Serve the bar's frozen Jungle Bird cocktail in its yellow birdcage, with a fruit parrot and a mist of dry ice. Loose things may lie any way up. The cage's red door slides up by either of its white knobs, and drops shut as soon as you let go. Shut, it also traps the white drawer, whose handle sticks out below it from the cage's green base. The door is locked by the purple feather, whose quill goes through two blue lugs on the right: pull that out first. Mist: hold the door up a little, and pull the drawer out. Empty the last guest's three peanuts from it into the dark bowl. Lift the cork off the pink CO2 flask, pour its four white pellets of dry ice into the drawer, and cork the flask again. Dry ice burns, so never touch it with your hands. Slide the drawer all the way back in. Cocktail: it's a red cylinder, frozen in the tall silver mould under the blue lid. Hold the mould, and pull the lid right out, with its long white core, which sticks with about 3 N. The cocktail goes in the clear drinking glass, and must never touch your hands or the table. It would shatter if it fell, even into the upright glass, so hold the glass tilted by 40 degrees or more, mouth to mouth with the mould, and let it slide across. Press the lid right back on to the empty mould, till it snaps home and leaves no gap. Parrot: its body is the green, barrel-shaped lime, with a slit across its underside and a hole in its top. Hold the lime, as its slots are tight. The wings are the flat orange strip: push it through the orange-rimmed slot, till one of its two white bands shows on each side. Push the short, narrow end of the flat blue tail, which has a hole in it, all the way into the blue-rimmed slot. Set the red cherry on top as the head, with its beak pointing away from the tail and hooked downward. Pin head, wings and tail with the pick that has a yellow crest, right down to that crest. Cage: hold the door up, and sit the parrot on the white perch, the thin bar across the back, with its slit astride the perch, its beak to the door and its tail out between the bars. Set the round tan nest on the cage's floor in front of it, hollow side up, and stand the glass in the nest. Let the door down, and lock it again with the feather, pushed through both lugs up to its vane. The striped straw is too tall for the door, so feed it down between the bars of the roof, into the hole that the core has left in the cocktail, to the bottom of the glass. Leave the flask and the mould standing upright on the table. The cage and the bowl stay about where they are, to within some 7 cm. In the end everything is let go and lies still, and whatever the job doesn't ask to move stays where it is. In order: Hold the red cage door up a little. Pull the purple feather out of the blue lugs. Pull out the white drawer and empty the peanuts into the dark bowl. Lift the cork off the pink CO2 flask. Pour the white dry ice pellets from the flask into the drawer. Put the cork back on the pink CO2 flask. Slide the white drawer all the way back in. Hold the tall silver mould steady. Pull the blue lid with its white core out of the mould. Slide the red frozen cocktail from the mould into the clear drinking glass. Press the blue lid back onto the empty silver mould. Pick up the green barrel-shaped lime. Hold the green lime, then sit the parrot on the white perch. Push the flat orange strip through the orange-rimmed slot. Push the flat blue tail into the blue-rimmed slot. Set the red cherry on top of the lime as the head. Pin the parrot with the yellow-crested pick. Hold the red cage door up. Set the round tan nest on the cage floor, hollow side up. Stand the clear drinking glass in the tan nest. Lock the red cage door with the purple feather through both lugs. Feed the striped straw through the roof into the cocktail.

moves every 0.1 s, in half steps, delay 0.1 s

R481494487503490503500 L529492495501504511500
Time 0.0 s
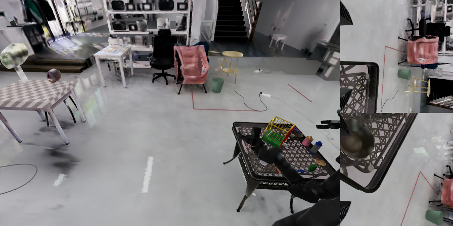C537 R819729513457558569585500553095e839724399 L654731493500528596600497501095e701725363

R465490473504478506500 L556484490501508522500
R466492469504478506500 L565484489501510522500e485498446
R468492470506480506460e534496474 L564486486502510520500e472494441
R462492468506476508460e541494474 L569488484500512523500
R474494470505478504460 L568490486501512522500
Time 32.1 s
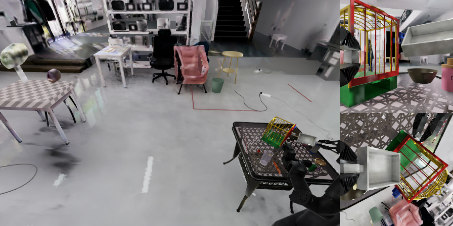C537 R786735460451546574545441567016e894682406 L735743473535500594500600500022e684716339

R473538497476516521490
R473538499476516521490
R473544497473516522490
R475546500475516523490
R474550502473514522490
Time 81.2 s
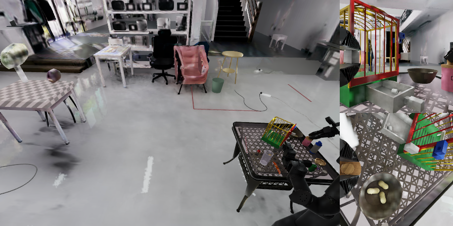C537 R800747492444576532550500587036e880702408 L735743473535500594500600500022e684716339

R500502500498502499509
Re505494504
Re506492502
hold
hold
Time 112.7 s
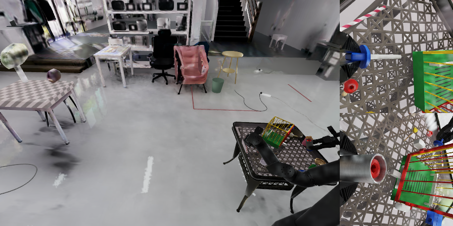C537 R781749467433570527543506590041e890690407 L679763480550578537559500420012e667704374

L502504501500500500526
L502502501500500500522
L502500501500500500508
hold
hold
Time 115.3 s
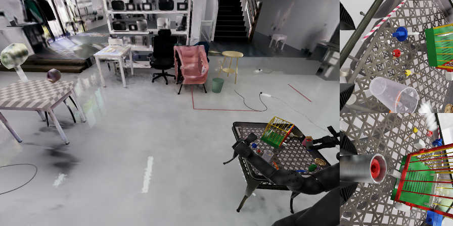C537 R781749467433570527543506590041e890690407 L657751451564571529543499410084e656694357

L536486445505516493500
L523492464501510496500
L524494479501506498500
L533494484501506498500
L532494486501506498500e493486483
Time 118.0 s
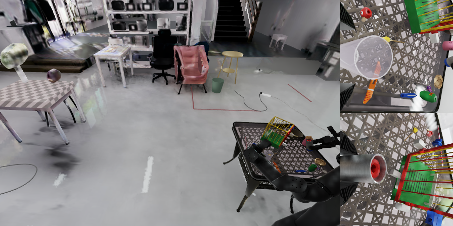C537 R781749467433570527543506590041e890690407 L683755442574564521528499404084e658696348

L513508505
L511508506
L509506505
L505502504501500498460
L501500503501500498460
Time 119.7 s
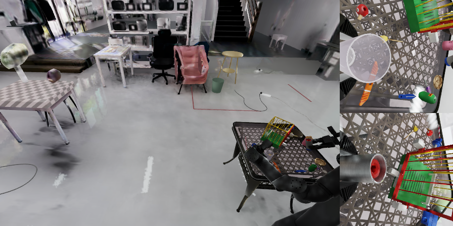C537 R780747468434569530540498592041e889690408 L686754442574564522529499404055e658696348

R458468492534482499490 L536452487479506495490
R459470490532484498490 L552456484471508492490
R458470492532484498490 L557456482467508491490
R457470489532482498490 L560456480467508491490
R459470490532482500490 L559458482467506493490
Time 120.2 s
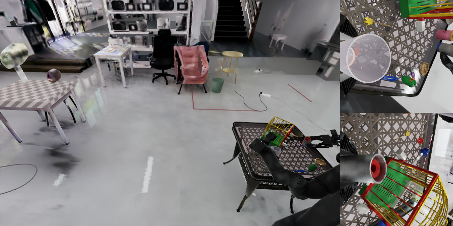C537 R770739468430558541526467591041e888690411 L696744438578562502524473407055e655692351

R458468492533484503490 L561458483465506492490
R460472493533484503490 L563456482465508490490
R459472490533484503490 L563456482468508489490e495490551
R460472493533484503490 L562456481468508489490e495486551
R458472494532484507490 L556460479465508492490
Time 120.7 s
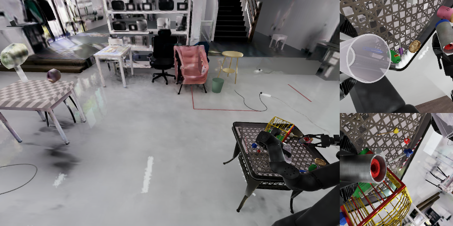C537 R759731467423543547514439578041e887691414 L712734432583552479516442420055e655692362

R459472496532484507490 L560456480465508492490
R461474495532484507490 L562456481465508490490
R461470495533484509490 L562456481465508490490e504488554
R463472498533484509490 L560458479465508490490e504484554
R462472500533486509490e480522504 L553462482465506492490
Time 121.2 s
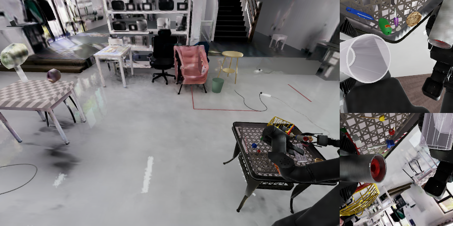C537 R748722466412520544508417555041e883695416 L729723425584533458505416445055e657691376

R462472500532486511490e477524505 L557460482463506491490
R463472498530484512490 L560458480463508489490
R461472501531486513490 L535474491481504493490e506490532
R461470501531486515490 L509490499e491478514
R465472498527486514490 L494496506
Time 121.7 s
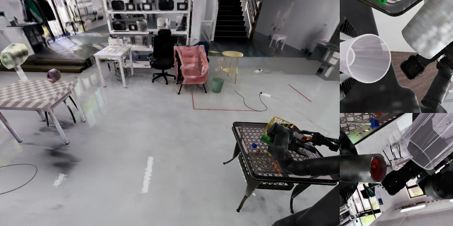C537 R739714465406500535512406532041e877699419 L739716421584517449498406466055e661691385

R472478503523490512490 L499496502
R477482500518490510490
R487490502509494505490 Le489476509
R489490502509496505490 Le486470510
R486488497511496506490 L494498504
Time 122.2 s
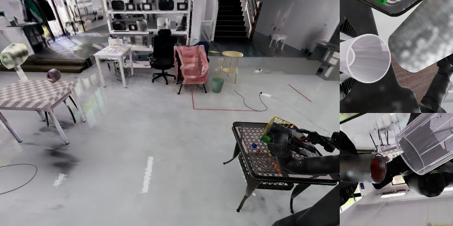C537 R733710465404487525518403517041e872702424 L739716421584517449498406465055e659688385

R487488500509496505490 L499498502
R489490501507496505490 L499496502
R489490501509496505490 L499496502e493478508
R487490500509496505490 L499496502e490474509
R487490500507496505490 L497498503
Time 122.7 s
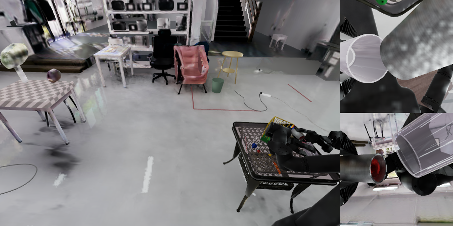C537 R730707464404481519521403509041e868703426 L739716421584517449498406465055e657684386

R494492500 L499496502
R497496501 L499496502
L499496502
L499496502
L499496502
L499496502
L499496502
hold
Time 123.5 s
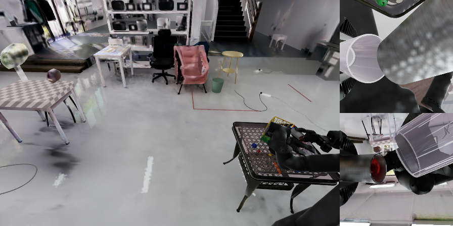C537 R729706465404479518522403508041e867703427 L739716421584518449499406465055e657683387

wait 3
R503506486
R503510473500502500490
R504516463
R506516464 L500498500
R507516467498502499490 Le494482506
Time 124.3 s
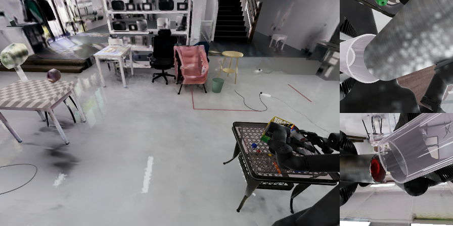C537 R729708460404479519523403508041e868704424 L739716421584517449498406465055e656683387

R505514466 Le492478506
R505504474508500501490 L495506502503500503490
R503496486520500503490 L497508501508500503490
R503492492524502504490 L500510500509500503490
R502492494523500502490 L501508498510500501490
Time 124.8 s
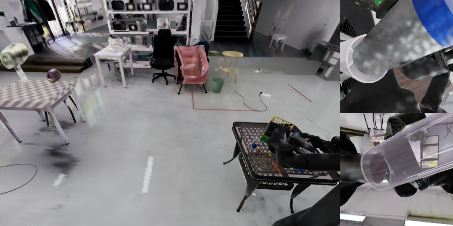C537 R730708454405476518524403498041e869705422 L739716422584519449499407463055e655680387

R502492494523500502490 L501508498510500501490
R501490496525500502490 L501508498510500501490
R502492494524500504490 L501508498510500501490
R502492494524500504490 L500508500510500501490
R500494494523500502490 L500508500510500501490
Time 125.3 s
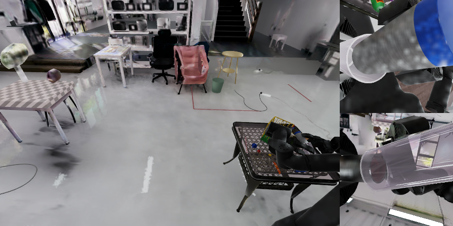C537 R731705452405469511528407476041e869704423 L739718422584524452500411455055e654680385

R500490494525502502490 L501508498509500503490
R503490492524502504490 L501510498509500503490
R503492492524500504490 L500508500510502501490
R501494492525500502490 L500508500510502501490
R501494492524500504490 L501508498508500501490
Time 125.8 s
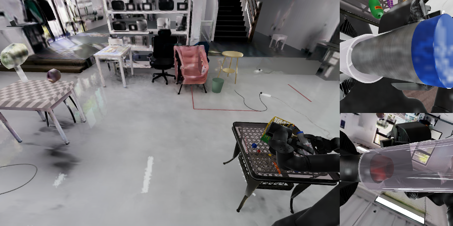C537 R731703449407465503530417453041e868704423 L738719422583530454501416446055e653679383

R501494490522500503490 L501510498508500501490
R501496492523500502490 L501508498510500501490
R501498496515500501490 L502504501506500502490
R501498496514502503490e498506495 L500504500506500502490
R501496492520502503490e496506494 L502508501508500501490
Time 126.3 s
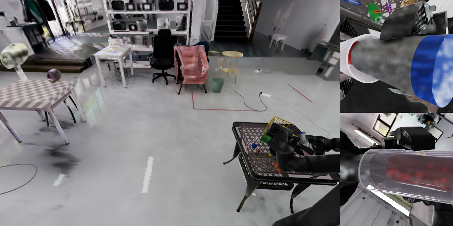C537 R731701447408462496532427440041e867704424 L738721422583534456502419441055e652679381

R501498496512502502490 L501504498506500500490
hold
R501504503
R501504503
hold
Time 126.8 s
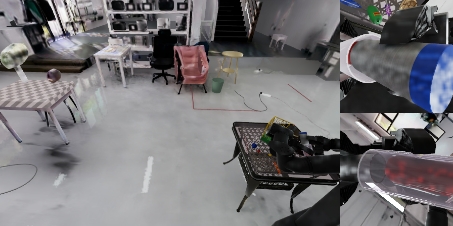C537 R731701446408461494533432435041e867705424 L738721422583535457502421439055e652679380

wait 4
R498488518
R496474535498500499490
R510478539489504501490
R526494530483508500490
R536512517475512500490
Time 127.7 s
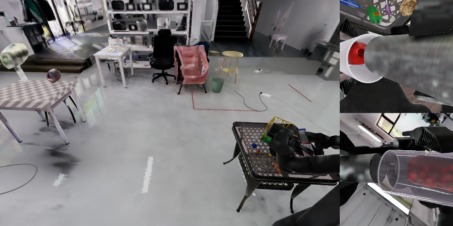C537 R733698452408461498532428438041e868704425 L738722422583536457502421439055e652679380

R545520511468514502490
R548526508466514501490 L518518485516498503490
R547528510468514502490 L535536467532496505490
R527516503483508500490 L523522470518500502490
R527520501481508500490 L522524478518500502490
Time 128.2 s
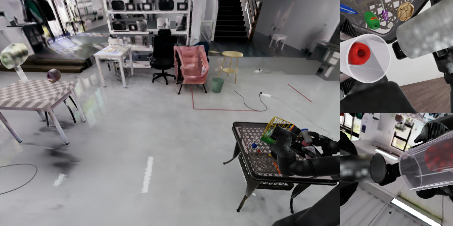C537 R744704456410463521526414457041e877701416 L743726418583543464505430429055e650679373

R541526510470514500490 L531538485534496505490
R548540508466514501490 L532544488536496506490
R546540507468514502490 L527542501534496505490
R545542509468514502490 L523542520536496506490
R546544507466514501490 L519544532535496508490
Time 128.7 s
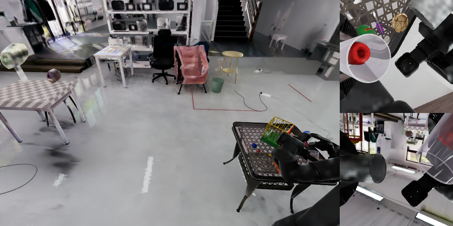C537 R754712459414470541523405477041e882699410 L749736420581556482511455411055e649680367

R544544509470514502490 L514540545532496507490
R540542507472512503490 L511536553530498504490
R530532504478508501490 L505528546522498503490
R527528503483508500490 L501526547518496504490
R528532505481510500490 L500526561521496505490
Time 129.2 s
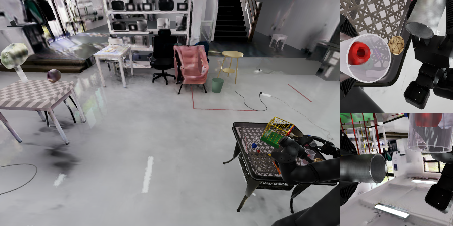C537 R764722462420481556523403499041e886695405 L751745431578562500515481403055e651685367

R530536506478508501490 L497530569523496506490e521532514
R518520502487504502490 L500520544516498503490e514524507
R522528503485506499490 L501524528508498501490
R529540508478510501490 L498532529509498503490
R530538506480510502490e506498483 L499536527508498503490
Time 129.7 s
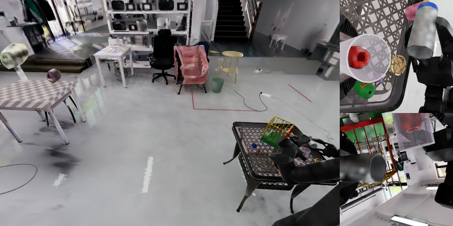C537 R771731464425491565524404514041e888694403 L751751443576564511518497402055e655690370

R516520503491504501490 L499520515
R512518502492504499490 L500512506
R514520503489504501490 L499508502
R515520501489504501490 L499510502
R512516502494504500490 L499508502
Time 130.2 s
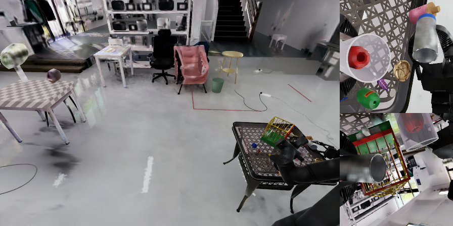C537 R776737465428498570526406524041e889693401 L751755446576564513518499402055e656692371

R510512501494502500490 L499508502
R508510503494502500490 L501506503
R508510503496502501490 L501506503
R506510500496502501490 L501506503
R506510500496502501490 L501506503
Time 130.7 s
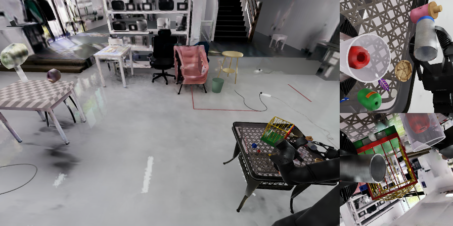C537 R778741466430502572526408528041e889693400 L751756446576564513518499402055e657693371

R504506501 L499504504
L499502504502500501526
L499502502502500501526
L499502502502500501523
L499504502501498503510
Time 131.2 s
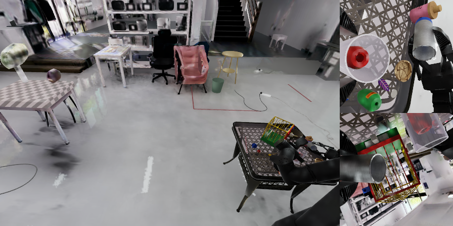C537 R779742466431503572526408529041e889693400 L751756446576564513518499402074e657693371

L499504502
L498504499
L497504501
L497504501
L497504501
L497504501
L497504501
L497504501
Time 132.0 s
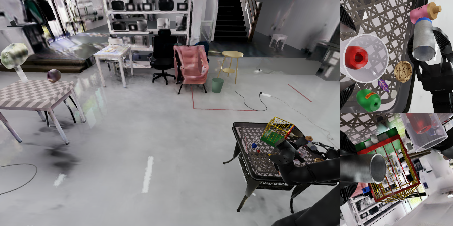C537 R779742466431503572527408529041e889693400 L751756446575564514518500402080e656692370

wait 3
L475482498
L451464494
L436460508499496502500
L436466520499492502500
L444472521501492503500
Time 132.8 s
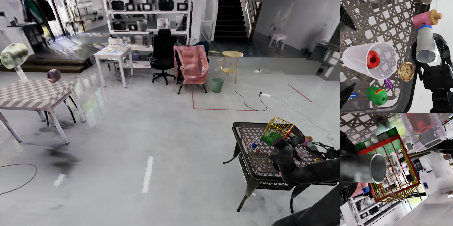C537 R779742466431503572527408529041e889693400 L742751446575565515520498402080e653687367

L443478523501492504500
L439482530499490504500
L431482535498488506500
L454490522499492504500
L454490522501492504463
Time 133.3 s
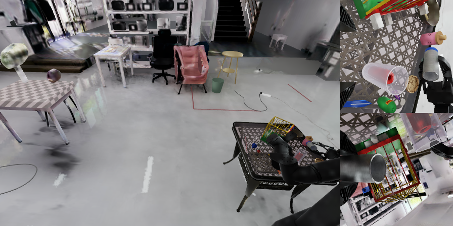C537 R779742466431503572527408529041e889693400 L727747452571568520529498404080e649681364

L442492527499490504463
L429490535498488506471
L454494522499492504488
L454496524501492504494e501502496
L441500528499488504500
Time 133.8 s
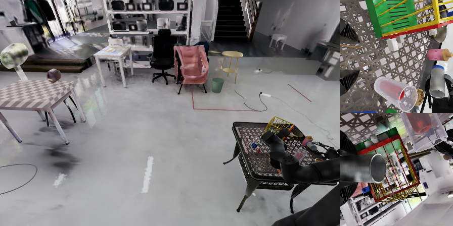C537 R779742466431503572527408529041e889693400 L715745458567570524536498407044e648679364

L432502532499486504500
L457502519497492503500
L455502520499492504500
L443504529499490504500
L431506533499488504500
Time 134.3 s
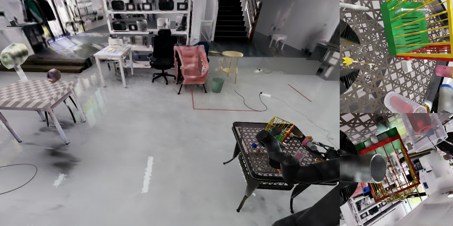C537 R779742466431503572527408529041e889693400 L701747463562573529544498410041e648679364

L458502524501492503500
L457506521501492504500
L446512528499490504500
L438512532499490504500
L459506522499492502500
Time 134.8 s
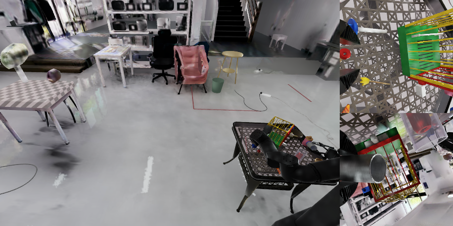C537 R779742466431503572527408529041e889693400 L687750470556576533552498415041e649680367

L466506518499494502500
L467508516499494502500
L469508517499494502500
L476506513
L482504511501498503500
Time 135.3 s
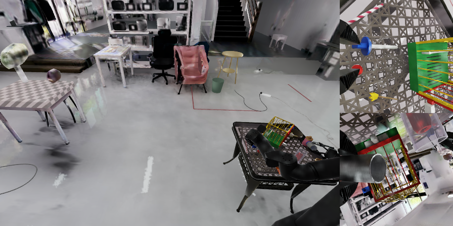C537 R779742466431503572527408529041e889693400 L678753474553577535557499418041e650681369

L484504509
L487502508500496500500
L487502508
L487502508
L487500508499498502500
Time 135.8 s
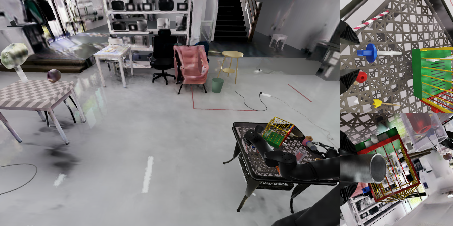C537 R779742466431503572527408529041e889693400 L674754475551578536559499419041e651681371

L492500506
L497498503e504510499
Le504510499
hold
hold
